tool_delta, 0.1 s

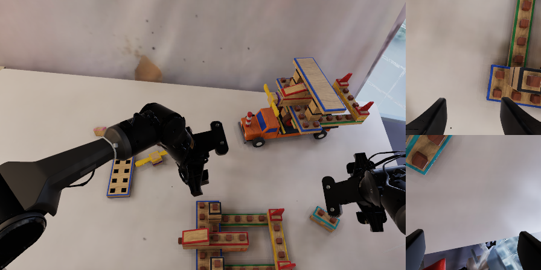R 373 594 282, 31 88 35, -6 -35 94, 81. L -3 573 329, 31 95 11, 16 6 -99, 49. Camera 733, 0 79 61, 100 0 0

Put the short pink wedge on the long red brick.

R500496499507511521501 L500500500500500500501
